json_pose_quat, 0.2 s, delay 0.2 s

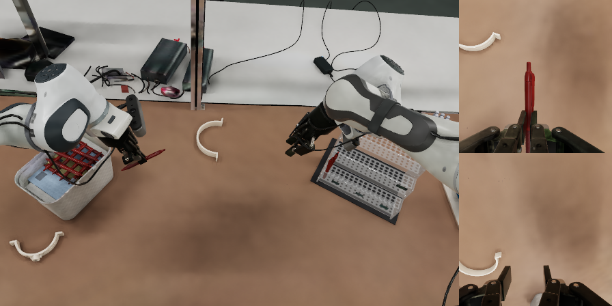R 574 -273 290, -3 45 -89, -97 21 14, 44. L 548 151 253, 1 -41 -91, -96 -25 10, 9. Camera -10 -6 1097, 57 -9 -82, -3 -100 9
{"right": {"position": [0.574, -0.273, 0.290], "rotation": [0.129, -0.599, 0.766, 0.192], "gripper": 0.044}, "left": {"position": [0.548, 0.151, 0.253], "rotation": [0.166, 0.779, -0.590, 0.131], "gripper": 0.009}}

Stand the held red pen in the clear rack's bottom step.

{"right": {"position": [0.540, -0.213, 0.310], "rotation": [0.196, -0.627, 0.716, 0.238]}, "left": {"position": [0.523, 0.094, 0.258], "rotation": [0.205, 0.735, -0.619, 0.186], "gripper": 0.000}}
